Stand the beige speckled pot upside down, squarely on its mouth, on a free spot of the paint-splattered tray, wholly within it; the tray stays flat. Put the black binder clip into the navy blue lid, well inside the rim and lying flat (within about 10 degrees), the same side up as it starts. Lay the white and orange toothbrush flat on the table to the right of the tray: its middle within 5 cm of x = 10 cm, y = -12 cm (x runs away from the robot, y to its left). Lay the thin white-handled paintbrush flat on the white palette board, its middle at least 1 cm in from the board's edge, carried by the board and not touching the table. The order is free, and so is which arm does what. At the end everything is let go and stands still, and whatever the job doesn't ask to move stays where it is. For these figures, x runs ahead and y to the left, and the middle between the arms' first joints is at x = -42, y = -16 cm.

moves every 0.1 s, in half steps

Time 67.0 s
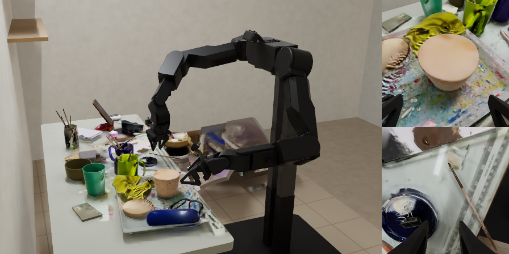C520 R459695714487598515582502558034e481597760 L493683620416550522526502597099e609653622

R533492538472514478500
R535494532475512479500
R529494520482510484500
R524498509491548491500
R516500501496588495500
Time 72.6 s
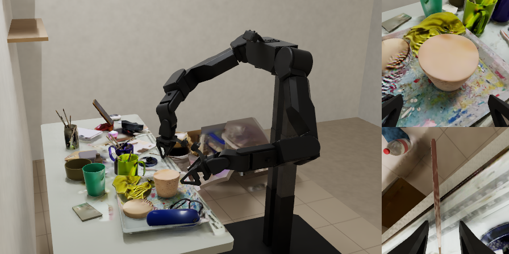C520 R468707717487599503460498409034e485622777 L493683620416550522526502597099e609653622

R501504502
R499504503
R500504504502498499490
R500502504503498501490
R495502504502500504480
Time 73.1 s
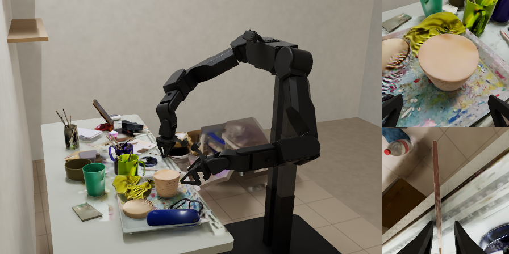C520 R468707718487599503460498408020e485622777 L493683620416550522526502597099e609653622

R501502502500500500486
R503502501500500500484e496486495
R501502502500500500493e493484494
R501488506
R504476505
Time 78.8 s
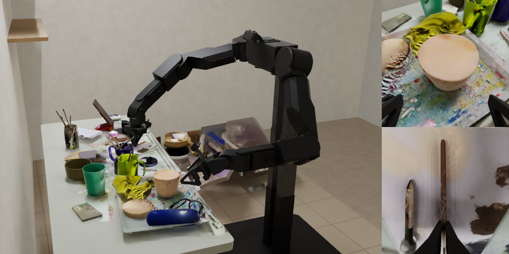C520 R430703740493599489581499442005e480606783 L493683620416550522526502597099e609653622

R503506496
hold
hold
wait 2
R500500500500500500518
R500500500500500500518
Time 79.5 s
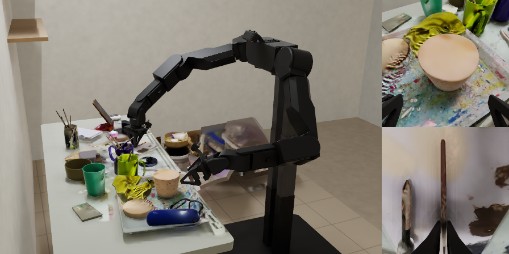C520 R430704740492599489581500442013e480606783 L493683620416550522526502597099e609653622

R500500500500500500514
hold
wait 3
R500474500
R500448500
R522418510498496501539
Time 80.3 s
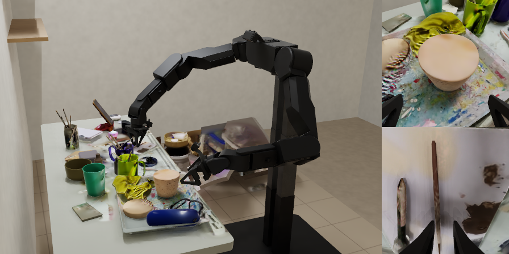C520 R432700739493599490581500442028e480604786 L493683620416550522526502597099e609653622

R533396529495498503539
R550396545496498500525
R563408541497496499506
R549442510496492497500
R526472494497492499500
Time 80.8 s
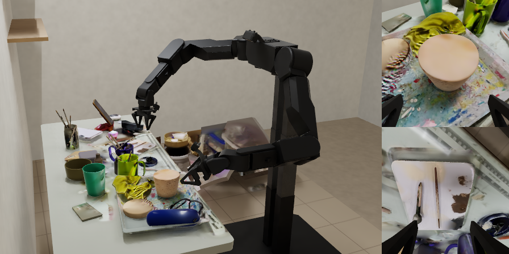C520 R440682747492599488581500441059e482590804 L493683620416550522526502597099e609653622

R505492502
R504494503
R505494502
R505494502
R502492499
R497492499
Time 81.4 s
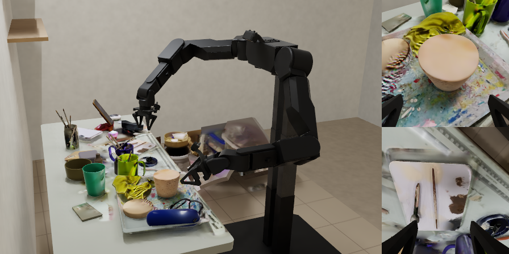C520 R441682747493599489582500442059e482589804 L493683620416550522526502597099e609653622

R497494499
hold
hold
hold
hold
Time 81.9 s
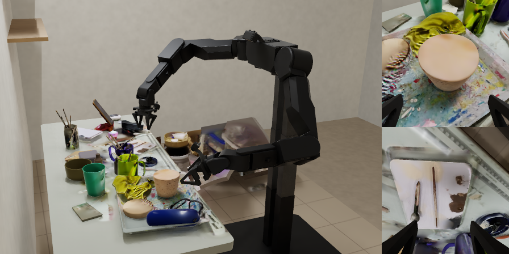C520 R441682747492599488582500443059e482589804 L493683620416550522526502597099e609653622

hold
hold
hold
hold
hold
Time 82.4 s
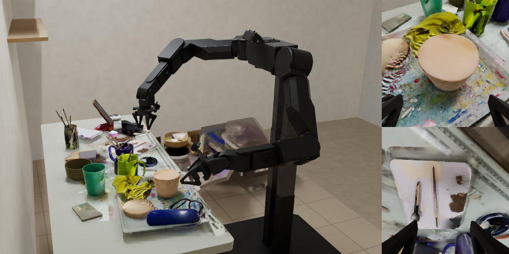C520 R441682747492599488582500443059e482589804 L493683620416550522526502597099e609653622

hold
hold
hold
hold
hold
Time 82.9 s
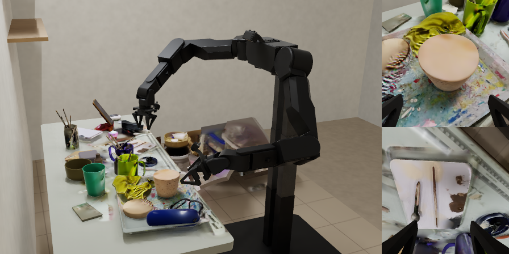C520 R441682747492599488582500443059e482589804 L493683620416550522526502597099e609653622

done
